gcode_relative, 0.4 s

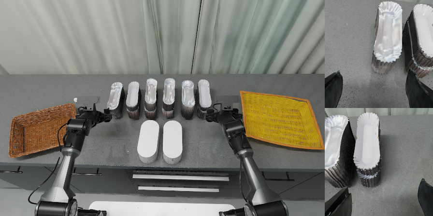R 398 -250 208, 76 -1 -65, 1 -100 2, 71. L 399 271 207, 75 -1 -66, 0 -100 1, 70. Camera -106 -21 986, 56 2 -83, 0 -100 -2

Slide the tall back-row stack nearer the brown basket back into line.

T1 G91 G1 X-8.6 Y-11.2 Z0.3 A0.0 B0.0 C0.0 S70.1
T2 G91 G1 X-12.3 Y2.5 Z0.2 A0.0 B-0.2 C0.2 S70.5
